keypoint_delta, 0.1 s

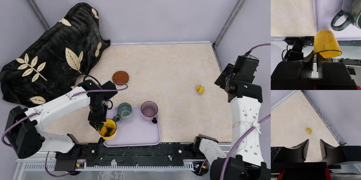R 398 615 378, 41 64 65, 82 5 -57, 43. L -192 733 207, -7 98 -17, 100 6 -7, 9. Camera 855, -2 87 49, 100 2 0

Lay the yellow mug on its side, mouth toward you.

R500500500496500503504500498 L502452488495503535513504538
